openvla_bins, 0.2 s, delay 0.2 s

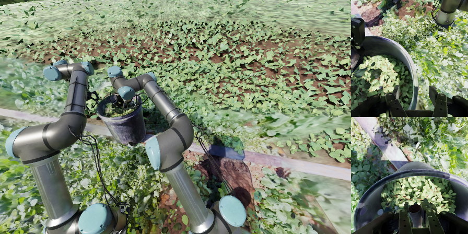R -362 -77 988, -12 54 83, -78 47 -42, 27. L -567 -64 949, 37 81 46, -73 56 -40, 61. Camera 1054, -3 -69 -73

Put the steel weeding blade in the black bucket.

128 138 140 126 128 127 1 128 128 128 128 128 128 179
